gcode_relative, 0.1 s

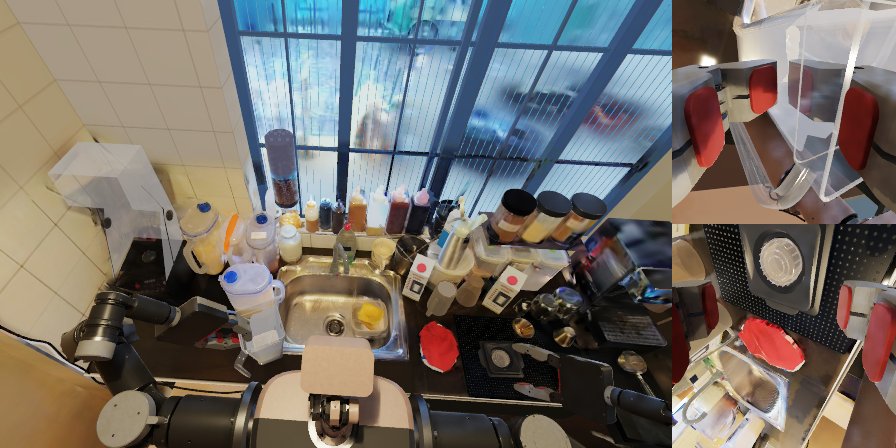R 269 -600 115, 49 37 -79, -85 0 -53, 106. L 258 275 239, 19 -46 -87, 33 -80 49, 12. Camera -116 4 1222, 65 2 -76, 6 -100 2

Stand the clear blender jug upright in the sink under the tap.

T1 G91 G1 X0.0 Y0.0 Z0.0 A0.0 B0.0 C0.0 S105.5
T2 G91 G1 X13.6 Y-11.9 Z-1.5 A-0.3 B1.3 C2.3 S11.2
